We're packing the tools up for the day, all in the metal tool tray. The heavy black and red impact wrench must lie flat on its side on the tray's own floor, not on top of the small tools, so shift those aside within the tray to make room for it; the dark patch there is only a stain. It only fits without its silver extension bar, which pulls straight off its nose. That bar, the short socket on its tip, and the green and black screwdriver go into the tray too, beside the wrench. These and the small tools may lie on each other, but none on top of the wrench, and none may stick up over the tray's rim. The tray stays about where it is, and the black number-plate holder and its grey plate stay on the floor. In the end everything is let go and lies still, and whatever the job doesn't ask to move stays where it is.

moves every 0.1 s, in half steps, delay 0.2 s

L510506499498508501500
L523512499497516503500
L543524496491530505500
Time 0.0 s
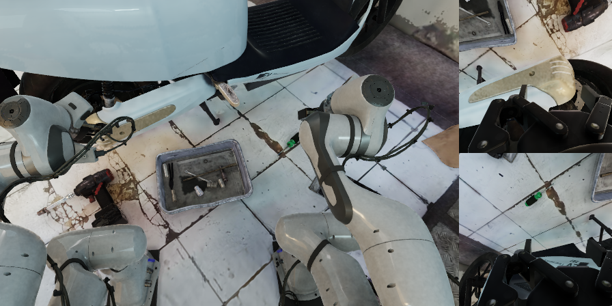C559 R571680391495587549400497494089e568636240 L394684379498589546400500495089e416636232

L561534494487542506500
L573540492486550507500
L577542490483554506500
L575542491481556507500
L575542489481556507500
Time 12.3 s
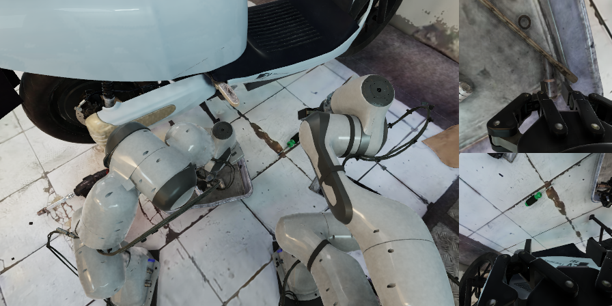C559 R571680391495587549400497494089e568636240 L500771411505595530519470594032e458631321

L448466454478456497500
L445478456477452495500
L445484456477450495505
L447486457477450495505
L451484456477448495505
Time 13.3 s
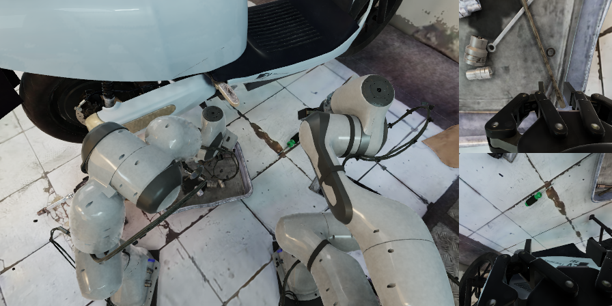C559 R571680391495587549400497494089e568636240 L485765406498599512465488593038e451624318

L472484463484470495500
L473486465484472495500
L473484465484472495500
L479486469488478496500
L481484469488478496500
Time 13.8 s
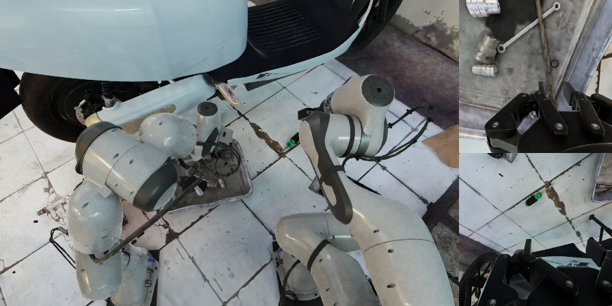C559 R571680391495587549400497494089e568636240 L481764404498600507451493587038e449623318

L480486467485478494500
L483486468488482496500
L485486469488488496500
L490486472490492497500
L492486471490494497500
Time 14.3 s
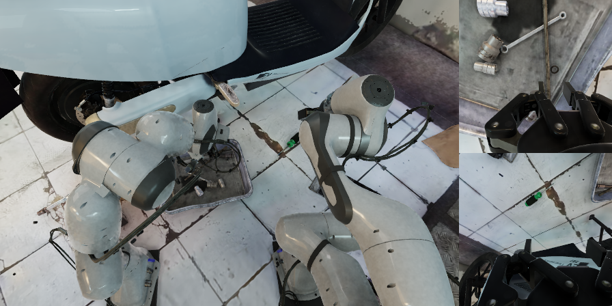C559 R571680391495587549400497494089e568636240 L478764404498600504442496581038e448623318

L493488473492494496500
L493488473492494496500
L494488477492496496500
L496490482495498498500
L499494490
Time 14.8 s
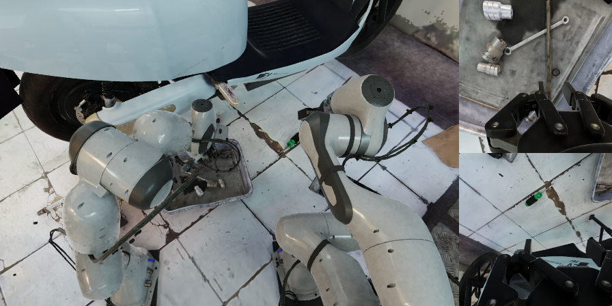C559 R571680391495587549400497494089e568636240 L478763401499600501440499580038e447622318

L501498496
hold
L499504503
L498504505
L498504505
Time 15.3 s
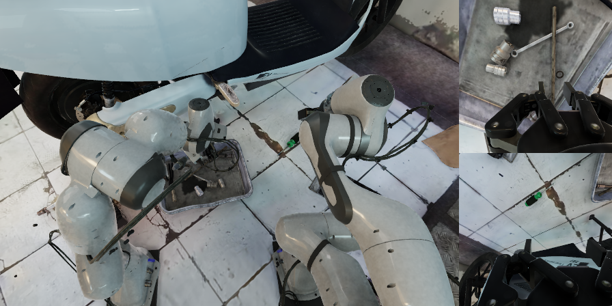C559 R571680391495587549400497494089e568636240 L478761400501600499440501580038e444620317

L498504505
L498504505
L498504505
L499504504
L499504504
L500514506504498499500
L503524509505498496500
L508544516509494490485
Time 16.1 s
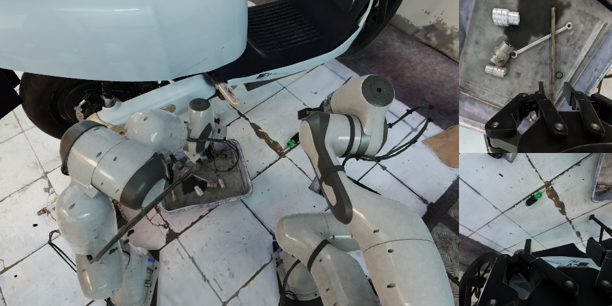C559 R571680391495587549400497494089e568636240 L477762400500600499440500580038e444621317

L511562520514492485485
L508566516512494485487
L500562513509498490500
L499544511507500496500
L501528510505502496500
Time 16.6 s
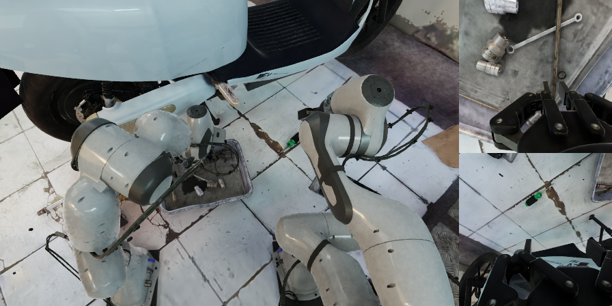C559 R571680391495587549400497494089e568636240 L479769401505600503436501577023e447623321

R501516510496506501500 L504514511505502496500
R503534522492512501500 L504506511505502496500
R507556538486522503500 L505502513505502496478
R509574552482528502500 L505502513505502496478
R511576557481530500500 L504502511505502496480
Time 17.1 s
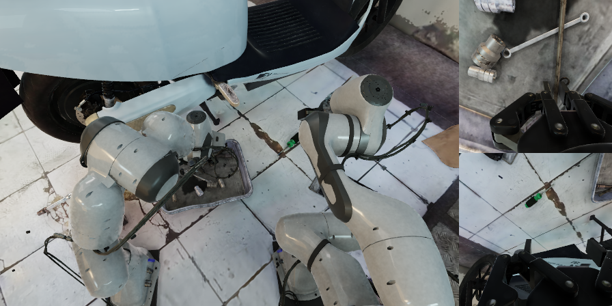C559 R571682391495588547400496497089e568634242 L478774401505600504436500577021e449626323

R515580562481532500500 L506488504503502497490
R516580564479532501500 L505476496503500497493
R515570562481530500500 L505470490501500497493
R514570565480532503500 L507452472501504497493
R515570569480532503500 L509436452499506498493
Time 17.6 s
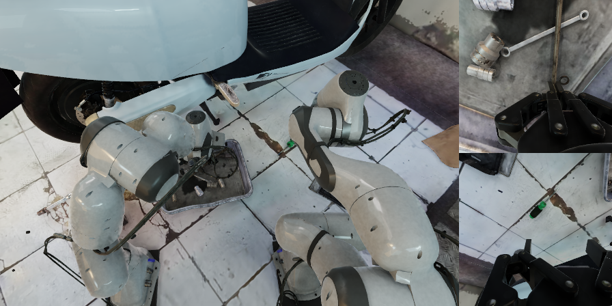C559 R572698400501593537401495516089e564622258 L479774401506600505437500577008e449625322

R514566565482530502500 L507430440497508499493
R512572566482530502500 L506440418494514500493
R512576566482532502500 L502454400487522500493
R511570562484528503500 L499466399487524500493
R513574561486528503500 L497476393485530501493
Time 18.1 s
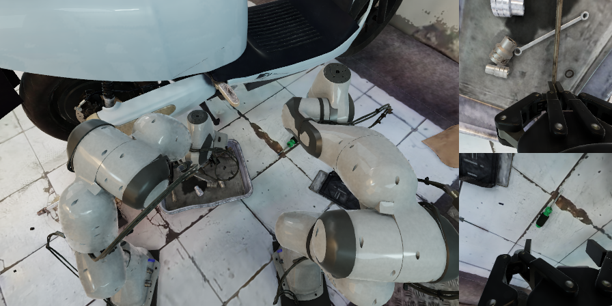C559 R574711409505597525406496534089e562613279 L482766395506600505443499583008e444621317

R513576561486528503500 L498480389485534501493
R513570555487524500500 L498482397485534501493
R513574555487524500493 L501482392485536501493
R514578554490524501493 L502480389484540501493
R513570550492522501495 L501482398485536501493
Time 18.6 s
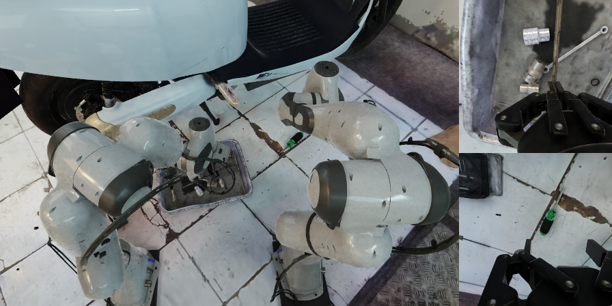C559 R575725416506599515412498548087e563610300 L483766379505600497459505591008e438617313

R514576548494520500500 L500486407487530500493
R512580547494520500500 L499490416489526499493
R510572541494518502500 L497492429492520501493
R510576541496518501491 L497500442494514500493
R512582542496518501491 L496508453496508499493
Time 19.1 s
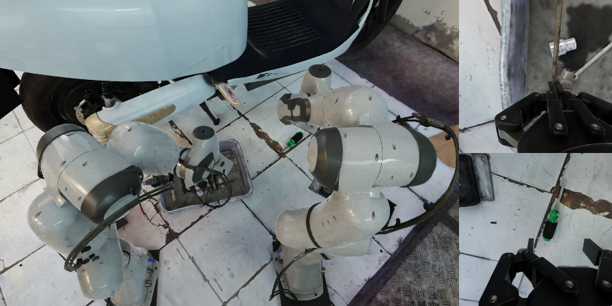C559 R577740422506599509419499558081e566612317 L484766365503599490476510596008e435615310

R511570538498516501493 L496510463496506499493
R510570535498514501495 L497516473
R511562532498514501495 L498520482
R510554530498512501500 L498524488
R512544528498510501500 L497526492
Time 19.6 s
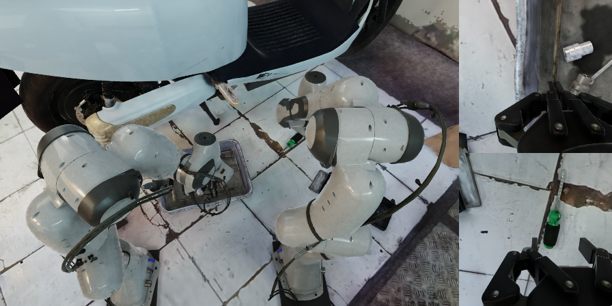C559 R577752426505600507424500565069e568615330 L484768360502599488479512597008e435615309

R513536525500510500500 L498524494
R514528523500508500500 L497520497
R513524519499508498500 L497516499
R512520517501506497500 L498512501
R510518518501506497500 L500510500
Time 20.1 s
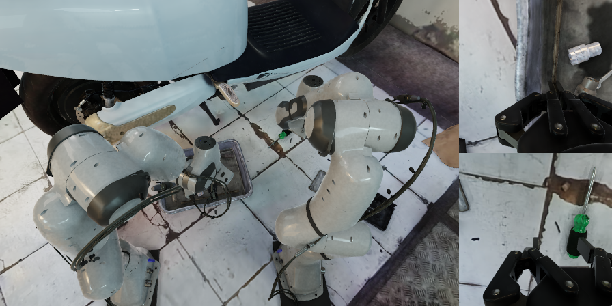C559 R578760429504600505427500568067e569619338 L484772359502599488479513597008e439616310

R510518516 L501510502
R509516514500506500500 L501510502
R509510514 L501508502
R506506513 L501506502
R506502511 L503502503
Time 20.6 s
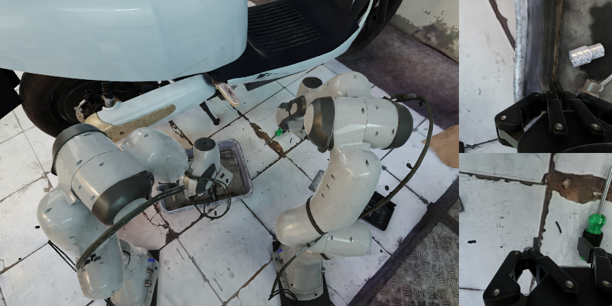C559 R578764430504600504429500570067e570621341 L483774359502599488479513597008e440617311

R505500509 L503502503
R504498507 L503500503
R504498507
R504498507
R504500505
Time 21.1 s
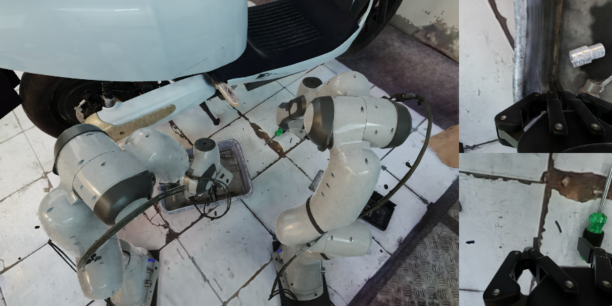C559 R579764431504600504429500571067e570621342 L484774359502599488479513597008e441617311

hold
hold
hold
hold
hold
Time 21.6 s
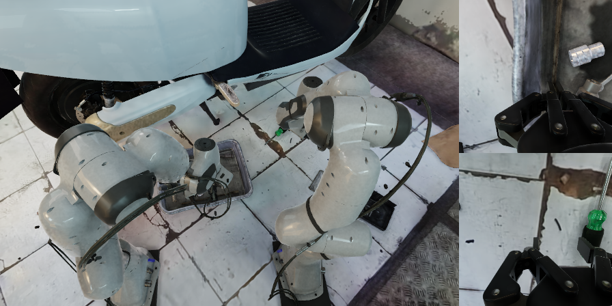C559 R579764432505600504430500571067e570622343 L484774359502599488480512597008e441618311

hold
R492498509 L498500513503500501493
R486498520 L495500527
R467500539 L488502553507500502493
R451502555 L480502577507500502493
R442504564 L474504591510500503493
R437504568 L472504598510502505493
R448504558 L473504600511502507493
R457504548 L474504602511504507493
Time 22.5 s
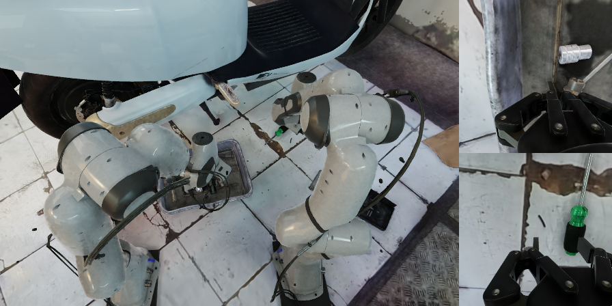C559 R573764440505600507430499571067e569624346 L482774369504600491478509597008e442619314

R474504528 L474506602511504507493
R486504513 L474506602511504507493
R492508503 L475506593509502508493
R495512498 L478504584506502506493
R496526495 L483504561504504505493
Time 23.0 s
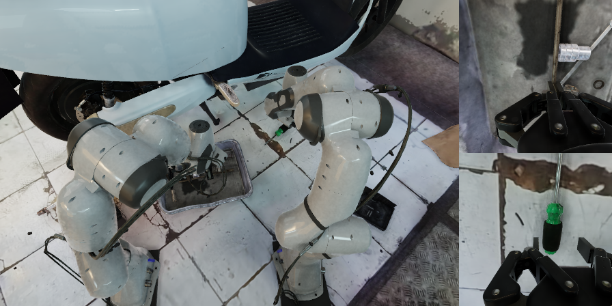C559 R567765448505600507430499571067e567628351 L478774386502600497478503598008e445622319

R497538497 L487502542502504506493
R497534499 L491500522499504504493
R499534503499500498495 L493498511
R499532504500500500495 L493498504
R499528504 L492496503
